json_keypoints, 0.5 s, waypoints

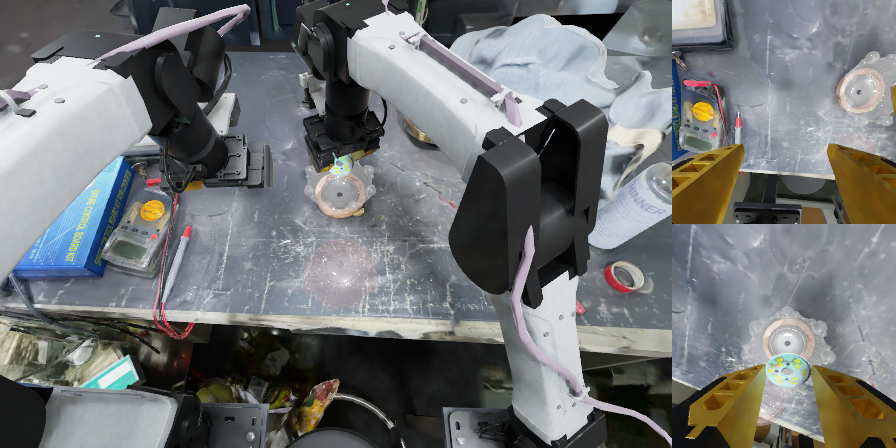R 401 25 106, 10 8 -99, 42 -91 -3, 44. L 327 187 150, 25 1 -97, 5 -100 0, 84. Camera 35 15 571, 46 3 -89, 2 -100 -2
{"right": {"points": [389.2, 15.4, 224.7, 387.3, 54.2, 106.7, 414.2, -4.1, 104.6]}, "left": {"points": [297.0, 186.0, 265.9, 329.5, 135.3, 149.8, 324.6, 239.0, 149.6]}}

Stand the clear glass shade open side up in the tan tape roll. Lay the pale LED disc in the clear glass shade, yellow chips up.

{"right": {"points": [388.9, 18.4, 205.0, 386.1, 47.2, 85.4, 408.2, -2.6, 85.3]}, "left": {"points": [291.0, 188.5, 272.8, 325.7, 136.9, 157.6, 322.5, 241.5, 157.4]}}
